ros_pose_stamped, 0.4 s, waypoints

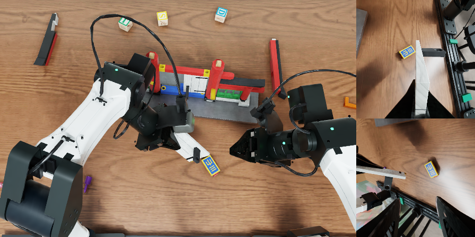R 208 -114 165, 6 62 -79, 0 -79 -62, 51. L 230 34 138, -33 -62 -71, -93 10 34, 6. Camera 31 37 885, 33 -1 -94, 1 -100 1
right_pose: {position: {x: 0.2082, y: -0.1139, z: 0.1651}, orientation: {x: -0.945, y: 0.009, z: -0.026, w: 0.326}}
right_gripper: {position: 0.0507}
left_pose: {position: {x: 0.2303, y: 0.0340, z: 0.1378}, orientation: {x: 0.661, y: -0.646, z: 0.109, w: 0.365}}
left_gripper: {position: 0.0057}

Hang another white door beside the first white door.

right_pose: {position: {x: 0.2070, y: -0.1127, z: 0.1649}, orientation: {x: -0.960, y: -0.152, z: -0.080, w: 0.222}}
right_gripper: {position: 0.0512}
left_pose: {position: {x: 0.2515, y: 0.0322, z: 0.1298}, orientation: {x: 0.746, y: -0.545, z: 0.054, w: 0.379}}
left_gripper: {position: 0.0000}
